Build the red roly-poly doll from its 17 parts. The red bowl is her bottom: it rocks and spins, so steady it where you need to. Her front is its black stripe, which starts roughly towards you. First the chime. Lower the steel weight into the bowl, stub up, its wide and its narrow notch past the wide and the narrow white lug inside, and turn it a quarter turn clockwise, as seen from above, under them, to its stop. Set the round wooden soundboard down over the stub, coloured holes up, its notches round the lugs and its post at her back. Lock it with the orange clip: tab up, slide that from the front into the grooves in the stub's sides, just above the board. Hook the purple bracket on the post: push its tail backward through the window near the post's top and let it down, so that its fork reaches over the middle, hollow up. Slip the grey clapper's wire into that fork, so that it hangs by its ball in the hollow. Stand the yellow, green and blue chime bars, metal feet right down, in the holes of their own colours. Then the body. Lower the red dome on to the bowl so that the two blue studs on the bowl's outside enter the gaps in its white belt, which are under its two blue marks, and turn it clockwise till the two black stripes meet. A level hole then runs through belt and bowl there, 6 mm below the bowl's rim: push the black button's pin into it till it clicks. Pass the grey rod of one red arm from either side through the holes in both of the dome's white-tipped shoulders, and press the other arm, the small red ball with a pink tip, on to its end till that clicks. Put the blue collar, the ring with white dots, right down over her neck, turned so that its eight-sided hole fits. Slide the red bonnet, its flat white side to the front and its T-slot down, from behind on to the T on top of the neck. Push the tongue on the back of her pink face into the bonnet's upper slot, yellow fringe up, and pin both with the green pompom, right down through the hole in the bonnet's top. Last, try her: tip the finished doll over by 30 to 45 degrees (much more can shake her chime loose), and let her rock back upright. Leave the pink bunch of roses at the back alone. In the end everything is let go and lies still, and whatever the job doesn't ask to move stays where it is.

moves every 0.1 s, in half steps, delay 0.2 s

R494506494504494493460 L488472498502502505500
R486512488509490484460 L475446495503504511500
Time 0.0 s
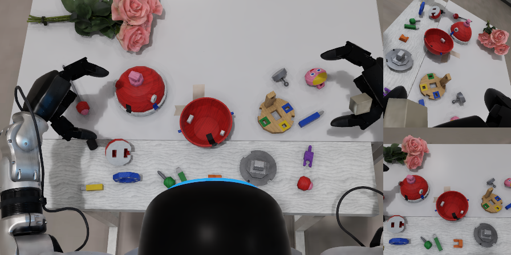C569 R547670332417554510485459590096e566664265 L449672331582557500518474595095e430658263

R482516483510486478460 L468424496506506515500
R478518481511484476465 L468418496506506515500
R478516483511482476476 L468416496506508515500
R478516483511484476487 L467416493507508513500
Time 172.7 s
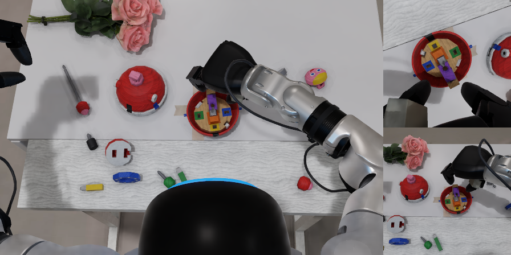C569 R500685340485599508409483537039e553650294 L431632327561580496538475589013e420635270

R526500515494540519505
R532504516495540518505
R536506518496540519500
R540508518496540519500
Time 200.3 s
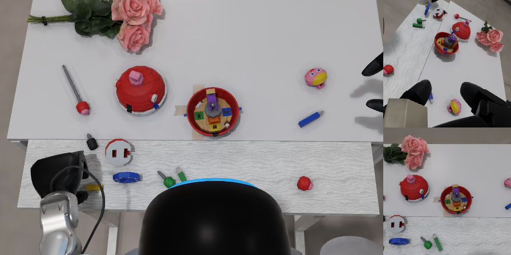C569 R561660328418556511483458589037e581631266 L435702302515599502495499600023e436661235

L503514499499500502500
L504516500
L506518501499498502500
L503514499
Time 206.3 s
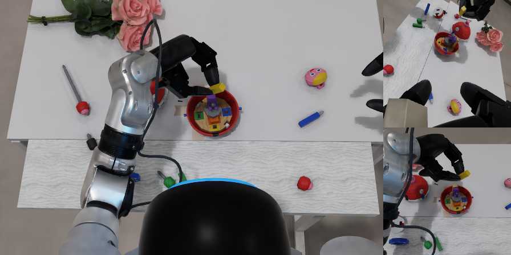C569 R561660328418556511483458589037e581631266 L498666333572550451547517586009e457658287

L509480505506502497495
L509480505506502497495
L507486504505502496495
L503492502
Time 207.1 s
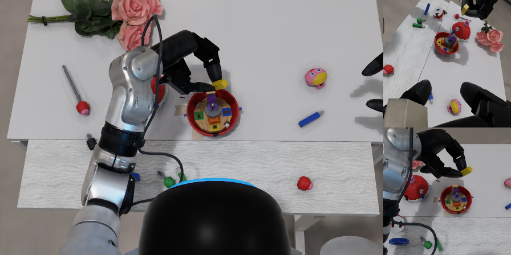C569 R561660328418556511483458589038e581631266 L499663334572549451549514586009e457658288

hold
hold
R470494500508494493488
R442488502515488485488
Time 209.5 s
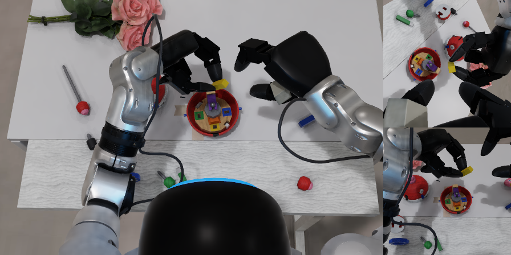C569 R512653330438577517443442558031e574632281 L499663334572549451549513586009e457658288

R477504501513490489500
R478502502515490490500
R481504501512490491500
R486502501510492494500
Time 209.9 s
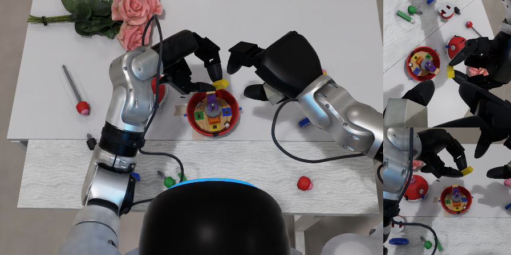C569 R509654330441579518438442552031e573633283 L499663334572549451549513586009e457658288

R488496498506494497500
R490494497505496498500
R490494497
R490494497
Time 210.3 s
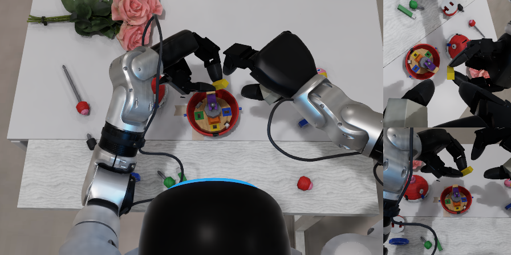C569 R508655331443580520435442549031e572634284 L499663334572549451549513586009e457658288

R490494497
R493494496
R495496497
R497498498
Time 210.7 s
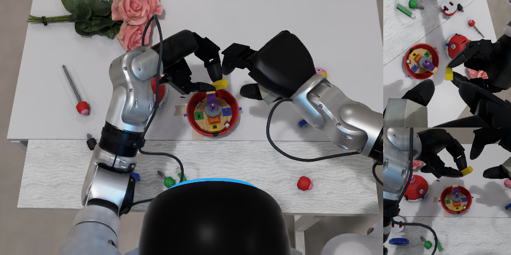C569 R507655331444580520434442548031e572634284 L499663334572549451549513586009e457658288

hold
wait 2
R492508502
R486516504
R485520506
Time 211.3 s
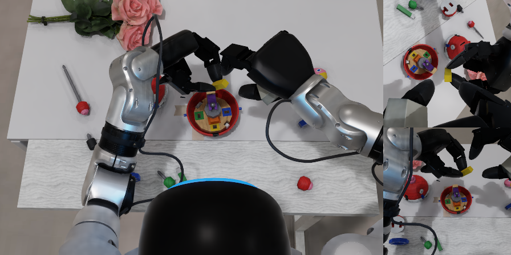C569 R507655330443580520434441547031e572634285 L499663334572549451549513586009e457658288

R492522510
R495520509
R494520506
R498514503
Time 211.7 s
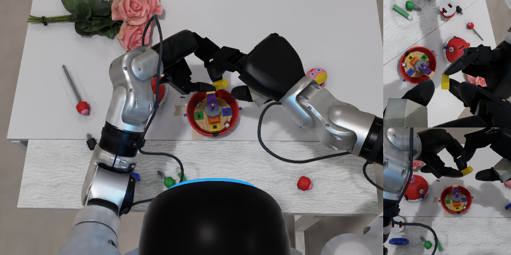C569 R504657331443580520434441546031e570635287 L499663334572549451549513586009e457658288

R497514505
R497514505
R497514505
R501510503
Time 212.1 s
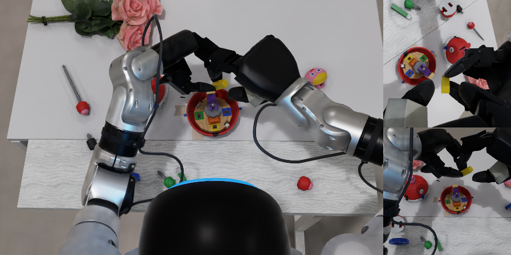C569 R502659331443580520434441546031e569637288 L499663334572549451549513586009e457658288

R502506501
R502506501
R502504501
R502504501
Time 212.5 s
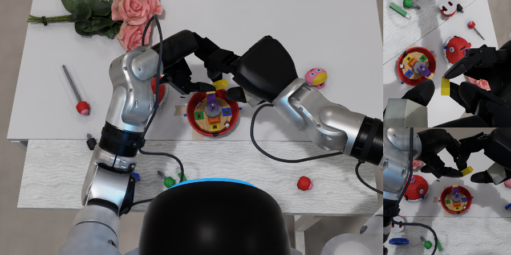C569 R502660332443580521434441547031e568637288 L499663334572549451549513586009e457658288

hold
hold
hold
hold
R500500500500500500471
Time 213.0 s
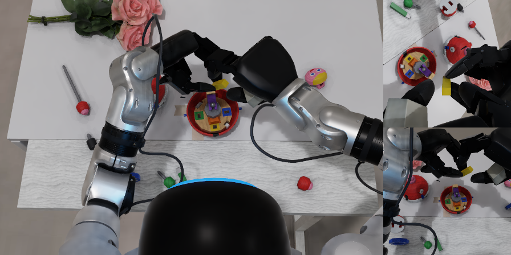C569 R502660332443580520434441547031e568637288 L499663334572549451549513586009e457658288

R500502500500500500471
R500500500500500500481
R500498500500500500494
R500498500500500500494
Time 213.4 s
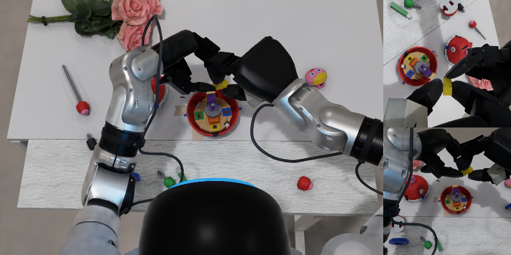C569 R502661332444580520434442547009e568637288 L499663334572549452549513586009e457658288

R500498500499500502494
L500500500500500500519
L500500500500500500519
L493496505500500500515
L488492509500500500510
L481486514500500500507
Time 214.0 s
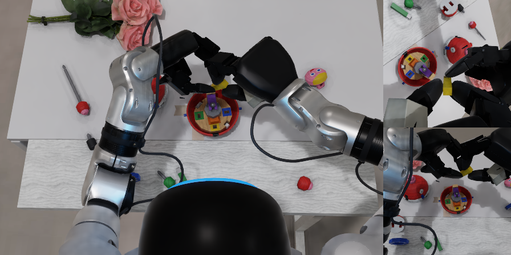C569 R502660332443580520434442547009e568637288 L499663334572549451549514586014e457657288

L480484516500500500506
L481486514501500498505
L484488512501500498505
L485486510501500498505
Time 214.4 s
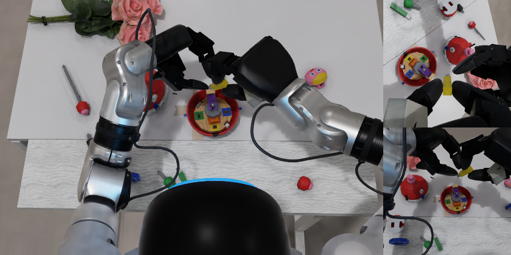C569 R502660332443580520434441547009e568637288 L496662335572550451549514586018e456656289

L487486511501500498505
L487486511
L487488511
L491490509
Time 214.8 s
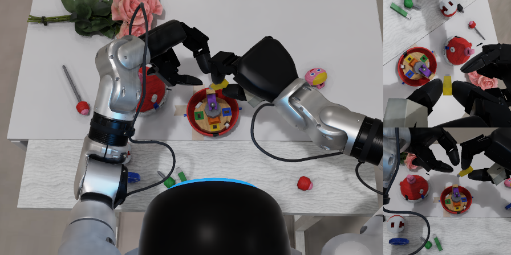C569 R502660332443580520434441547009e568637288 L494660337572549451549514586018e455654290

L495492504
L498494503
L498494503
L498494503
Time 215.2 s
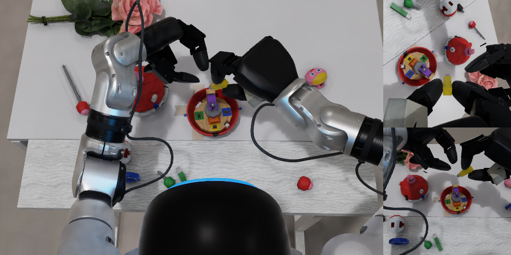C569 R502660332443580520434441547009e568637288 L493660338572549451549514586018e454654291

L498494503
L498496503
L499496502
hold
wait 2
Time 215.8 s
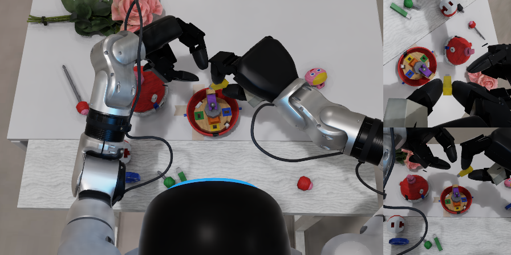C569 R502660332443580520434441547009e568637288 L493659338572549451549514586018e454653291

L479484500513496505500
L461470501525492512500
L439462498529492514500
L431466491524494511500
L431470489518494508500
L432470487517496507500
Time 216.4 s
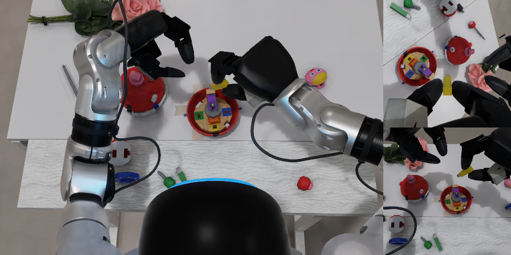C569 R502660332443580520434441547009e568637288 L486654338571559460546505589018e449653290

L428470485515498506500
L430472486513498505500
L428474485512498502500
L426472484512498502500
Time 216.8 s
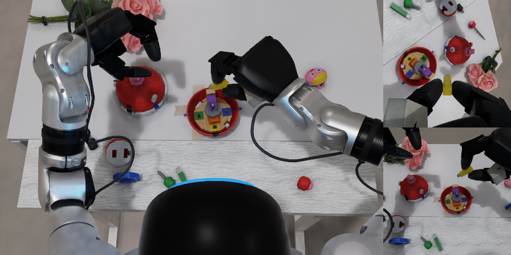C569 R502660332443580520434441547009e568637288 L473648336568566469543498590019e442652287

L428474485511498504500
L426474484513496505500
L424476485513496505500
L424476485511496504500
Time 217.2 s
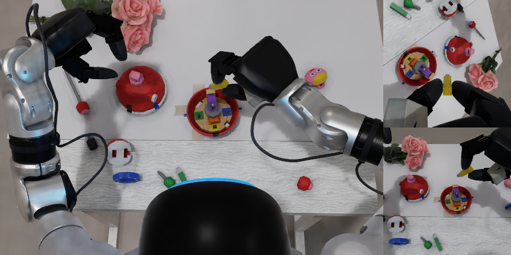C569 R502660332443580520434441547009e568637288 L461643334567570476542491590019e435650284

L425476486513496505500
L424478485514496503500
L428480485513496505500
L450488488508498502500
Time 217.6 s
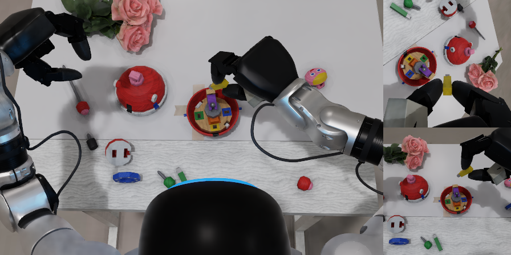C569 R502660332443580520434441547009e568637288 L448638331564575483541485590019e430647281

L457492490506498501500
L461494492506498501500
L459492491505496503500
L465496492505496503500
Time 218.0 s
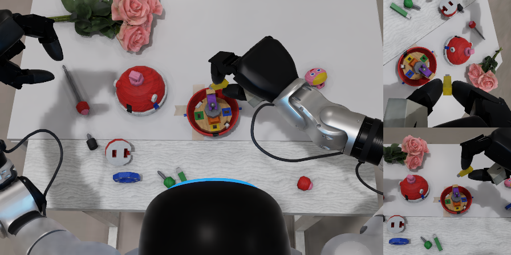C569 R502660332443580520434441547009e568637288 L440635330563577489540479589019e427644279

L472496493
L476498494503498502500
L478498495
L481498494502498501500
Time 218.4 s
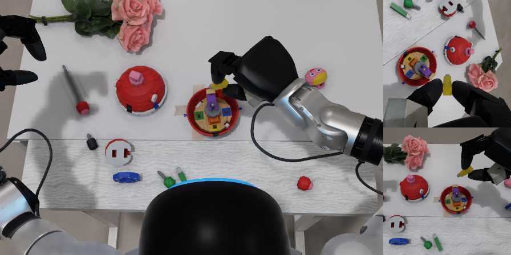C569 R502660332443580520434441547009e568637288 L435633329562578493539477589019e426642278

L479498493502498501500
L482498495
L487502495
L492504498
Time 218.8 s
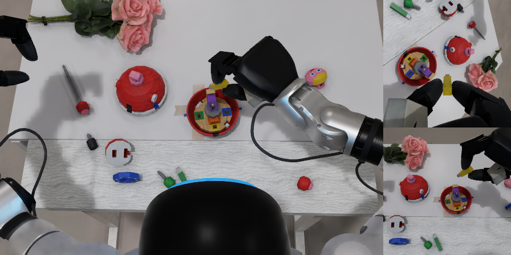C569 R502660332443580520434441547009e568637288 L432632328561579496539475588019e425641277

L495502497
L495504497
L495504497
L495504497
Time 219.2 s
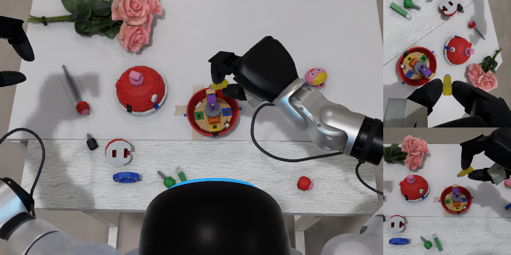C569 R502660332443580520434441547009e568637288 L432632328561579496539474588019e425641277

L497502498
hold
hold
hold
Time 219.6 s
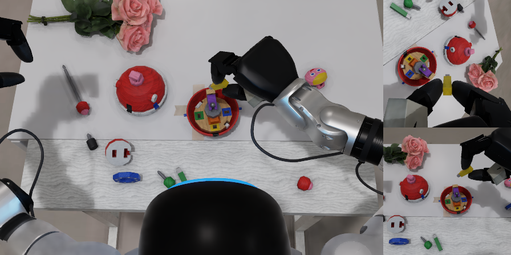C569 R502660332443580520434441547009e568637288 L431632328561579495539475589019e425641277

R503498499500494491494
R504496497502488485494
R505498496500482479494
R505504496500480479494
R504504497499486486494
R503504499499494493494
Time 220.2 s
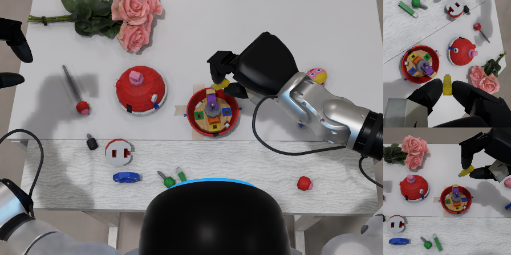C569 R503659332448584516427446542009e568635288 L431632328561579495539475589019e425641277

hold
hold
hold
R498516499501490487494
